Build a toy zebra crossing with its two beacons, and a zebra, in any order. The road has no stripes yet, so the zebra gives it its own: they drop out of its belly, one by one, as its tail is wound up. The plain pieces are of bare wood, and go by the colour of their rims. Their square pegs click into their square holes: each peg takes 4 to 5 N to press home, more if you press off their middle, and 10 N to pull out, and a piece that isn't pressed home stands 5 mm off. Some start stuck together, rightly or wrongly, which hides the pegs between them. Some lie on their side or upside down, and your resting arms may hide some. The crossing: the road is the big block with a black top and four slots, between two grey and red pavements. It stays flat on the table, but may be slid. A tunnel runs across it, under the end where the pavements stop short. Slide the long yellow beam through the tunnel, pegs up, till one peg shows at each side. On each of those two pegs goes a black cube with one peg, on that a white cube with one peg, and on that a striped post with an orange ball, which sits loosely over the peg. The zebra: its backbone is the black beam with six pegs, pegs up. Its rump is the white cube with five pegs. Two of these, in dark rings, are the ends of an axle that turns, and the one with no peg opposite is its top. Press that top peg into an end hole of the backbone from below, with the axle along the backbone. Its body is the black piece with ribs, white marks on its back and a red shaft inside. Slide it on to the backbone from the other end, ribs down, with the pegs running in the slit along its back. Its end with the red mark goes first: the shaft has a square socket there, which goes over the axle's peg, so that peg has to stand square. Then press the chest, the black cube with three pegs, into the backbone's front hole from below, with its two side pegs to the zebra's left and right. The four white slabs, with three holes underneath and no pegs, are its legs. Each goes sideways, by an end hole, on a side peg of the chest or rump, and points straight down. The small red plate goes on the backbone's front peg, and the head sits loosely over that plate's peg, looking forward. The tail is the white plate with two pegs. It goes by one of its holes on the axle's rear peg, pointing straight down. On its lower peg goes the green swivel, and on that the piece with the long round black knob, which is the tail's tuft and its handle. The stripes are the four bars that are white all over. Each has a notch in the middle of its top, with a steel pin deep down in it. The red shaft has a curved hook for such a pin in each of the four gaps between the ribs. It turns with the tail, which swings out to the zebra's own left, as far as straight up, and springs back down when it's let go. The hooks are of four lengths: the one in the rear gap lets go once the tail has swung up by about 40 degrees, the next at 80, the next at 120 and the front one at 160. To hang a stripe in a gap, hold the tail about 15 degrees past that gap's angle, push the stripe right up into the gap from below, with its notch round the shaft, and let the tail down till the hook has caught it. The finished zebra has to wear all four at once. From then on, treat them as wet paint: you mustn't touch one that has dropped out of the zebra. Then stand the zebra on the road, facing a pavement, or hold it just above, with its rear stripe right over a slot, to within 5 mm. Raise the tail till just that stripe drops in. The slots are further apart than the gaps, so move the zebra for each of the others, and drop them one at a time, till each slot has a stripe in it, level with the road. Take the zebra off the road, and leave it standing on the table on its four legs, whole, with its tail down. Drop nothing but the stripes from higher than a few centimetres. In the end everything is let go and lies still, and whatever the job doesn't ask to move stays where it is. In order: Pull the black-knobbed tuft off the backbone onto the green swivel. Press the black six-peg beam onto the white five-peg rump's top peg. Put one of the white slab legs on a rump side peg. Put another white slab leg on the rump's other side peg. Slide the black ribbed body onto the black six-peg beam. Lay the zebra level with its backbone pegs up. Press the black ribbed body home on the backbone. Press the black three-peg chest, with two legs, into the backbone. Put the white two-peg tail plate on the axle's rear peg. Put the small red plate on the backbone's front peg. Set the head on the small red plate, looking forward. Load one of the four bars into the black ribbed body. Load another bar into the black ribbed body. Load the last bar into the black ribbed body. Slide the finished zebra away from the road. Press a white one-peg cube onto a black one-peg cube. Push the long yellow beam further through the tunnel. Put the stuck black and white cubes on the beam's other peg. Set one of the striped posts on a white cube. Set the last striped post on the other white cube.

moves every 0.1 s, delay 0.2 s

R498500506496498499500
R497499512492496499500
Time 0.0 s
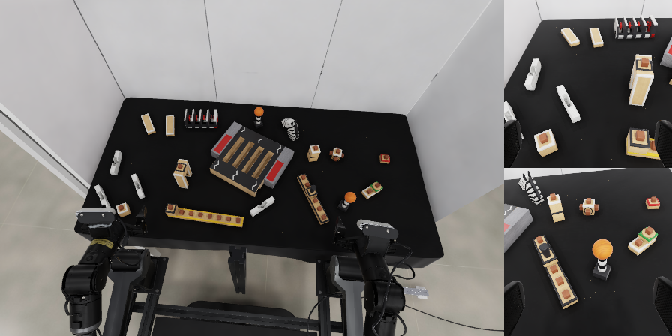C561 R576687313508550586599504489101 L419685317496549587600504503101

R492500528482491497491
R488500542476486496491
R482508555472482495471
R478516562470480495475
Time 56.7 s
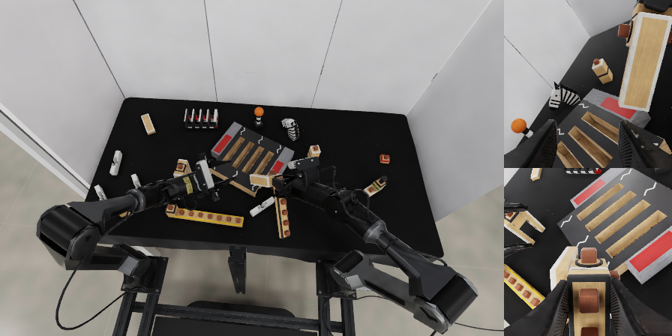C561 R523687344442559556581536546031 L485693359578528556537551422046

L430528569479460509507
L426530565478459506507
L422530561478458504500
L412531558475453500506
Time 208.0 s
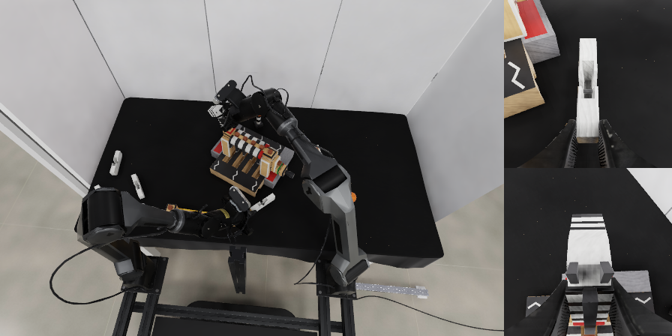C561 R480683396445576535552498585028 L506722333561564546560500420016

R501512500495500497490
R501511500494500498490
R502511500495500501490
R502511499497500503490
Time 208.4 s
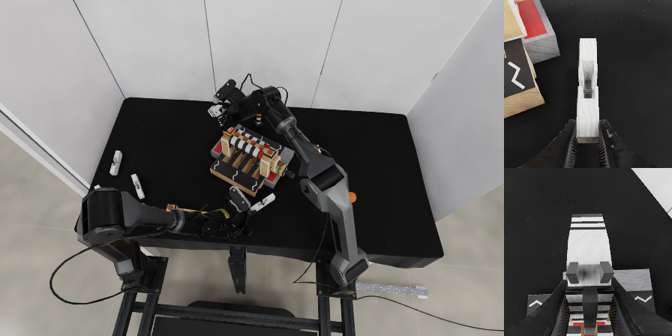C561 R480683396446577533551499586028 L506722333561564546560500420016

R501511498500500503490
R501509498503500502490
R500510498504500499490
R500511498504500496490
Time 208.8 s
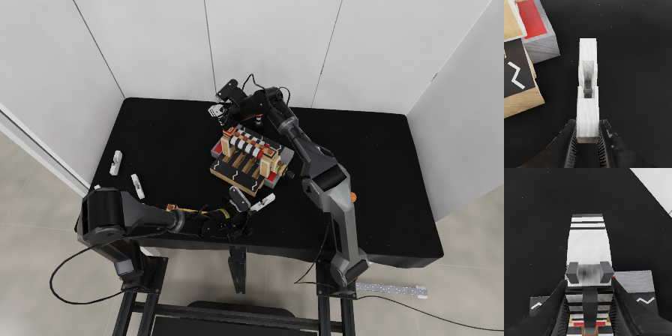C561 R481682396443574535552501585028 L506722333561564546560500420016

R500512498502499494490
R499512498500499492490
R500512499498499494490
R501512500496500496490
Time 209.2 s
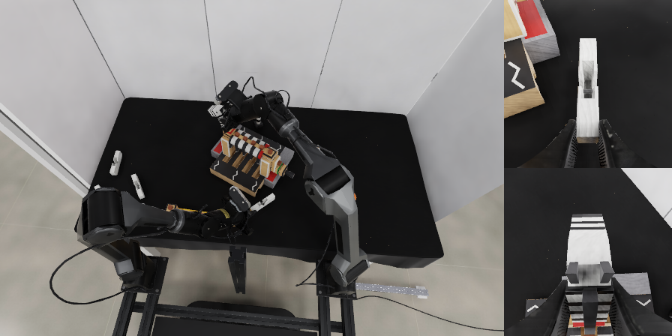C561 R480682396444574537552496585028 L506722333561564546560500420016

R501510500496500498490
R501509500496500499490
R501507499497500500490
R501505499
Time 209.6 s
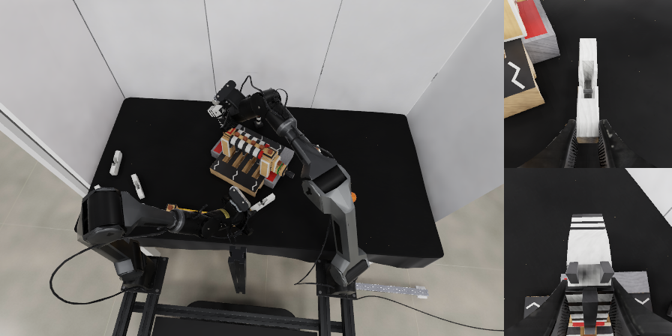C561 R480683396445576536551496586028 L506722333561564546560500420016

R500505499
R500504499
R500504499
R501504499
R501504499
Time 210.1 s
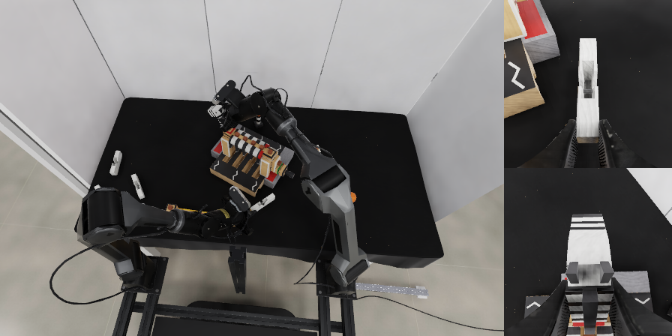C561 R480683396445576536551497586028 L506722333561564546560500420016

R501504499
R500504499
R500504499
R501504499
R501504499
R500504499
R500504499
R501504499
R501504499
R501504499
R500504499
R501504499
R501505499
R501506499
R501508499
R501511499498500499490
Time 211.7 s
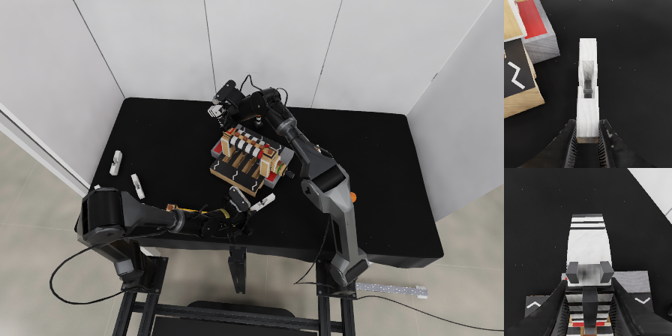C561 R480683396445576535551497586028 L506722333561564546560500420016

R501513499497500498490
R501515499496500498490
R502515499495500499490
R502515499495500500490
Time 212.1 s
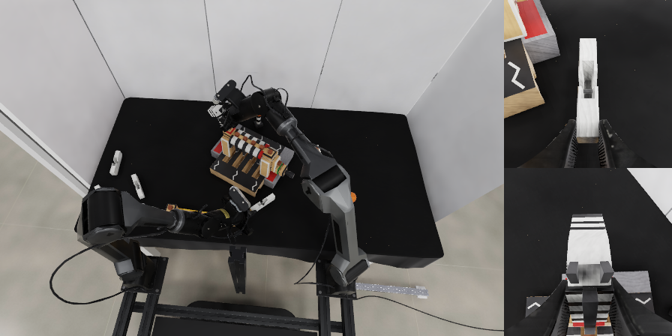C561 R480683396445576535552498586028 L506722333561564546560500420016

R502515499496500501490
R502515498498499502490
R501513498501499500490
R501513498503499498490
